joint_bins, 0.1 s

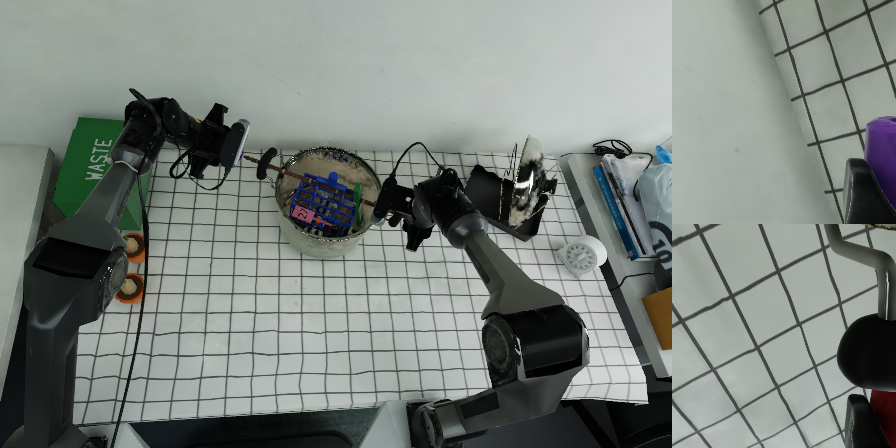R joints 8 96 -67 -17 51 -50, 370 -308 136, 28 -21 -94, 86 -38 34, 29. L joints -15 135 -127 -24 58 110, 540 64 135, 35 -43 -83, -78 36 -51, 29. Camera -1 12 864, 44 -19 -88, -10 -98 16

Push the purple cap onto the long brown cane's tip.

128 128 128 128 128 128 0 127 128 127 129 128 125 0
